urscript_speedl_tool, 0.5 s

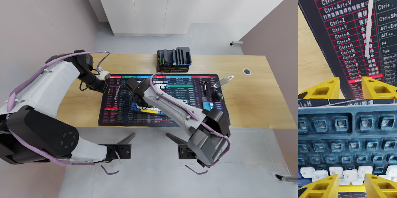R -18 542 119, -1 100 -2, 99 0 -13, 30. L -275 487 196, 0 100 -1, 97 0 -25, 26. Camera 587, 1 96 27, 100 -1 0

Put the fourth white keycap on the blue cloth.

speedl(in_tool([-0.001, 0.000, 0.000, 0.00, 0.00, 0.00]), a=5) # right
rq_move(173) # right
speedl(in_tool([0.000, 0.000, 0.000, 0.00, 0.00, 0.00]), a=5) # left
rq_move(185) # left
